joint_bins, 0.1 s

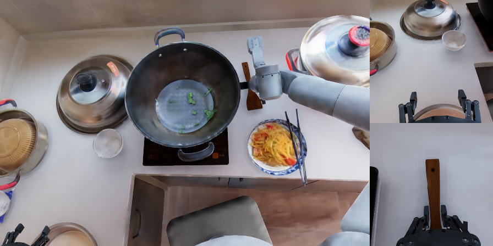R joints 86 57 -108 -93 133 23 -48, 527 -309 31, 46 -9 -88, -19 -98 0, 20. L joints 59 33 -79 -126 -41 42 -61, 259 425 208, 76 -31 -57, -37 -93 1, 70. Camera 146 -56 874, 36 1 -93, -31 -94 -13

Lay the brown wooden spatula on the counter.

127 128 128 128 128 127 128 0 128 128 128 128 128 128 128 255
